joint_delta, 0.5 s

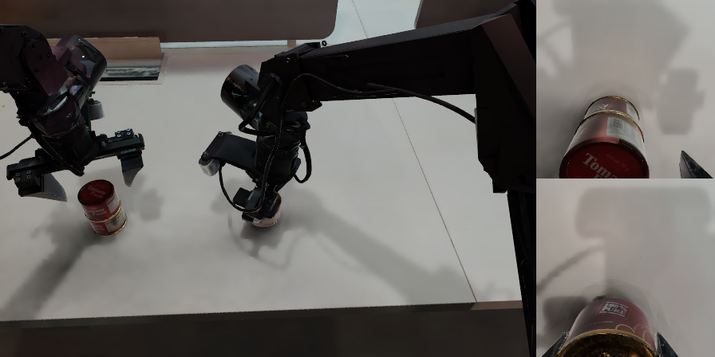R joints 42 119 90 -52 -3 -25, 320 -11 32, 6 15 -99, 91 -41 -1, 52. L joints -14 94 67 -52 -5 -30, 322 236 77, 17 3 -99, 28 -96 1, 86. Camera -91 -8 533, 68 -2 -73, -3 -100 0

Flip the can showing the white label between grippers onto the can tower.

R436359385606325476486 L571452578395727533501
